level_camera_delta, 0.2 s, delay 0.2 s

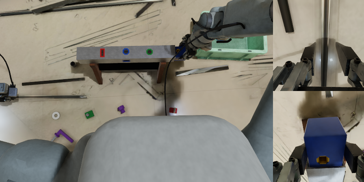R 198 937 327, -24 97 -1, 2 0 -100, 51. L -653 1134 159, 0 100 0, 2 0 -100, 32. Camera 1196, 0 99 16, 100 0 0

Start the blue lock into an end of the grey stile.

R488499500500500500458 L500500500500500500501
